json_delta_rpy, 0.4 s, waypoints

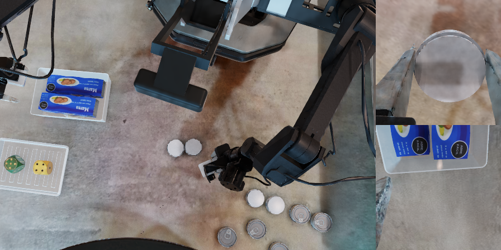R 327 -523 204, -5 29 -95, 99 17 0, 93. L 356 150 66, 21 -25 -94, -76 -65 0, 62. Camera 434 66 1144, -16 -5 -99, -32 95 0

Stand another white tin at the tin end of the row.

{"right": {"rotation": {"roll": 0.1, "pitch": 0.0, "yaw": 0.1}}, "left": {"position": {"x": 4.7, "y": -0.3, "z": 7.7}, "rotation": {"roll": -0.3, "pitch": 0.1, "yaw": -0.4}, "grip": 0.22}}
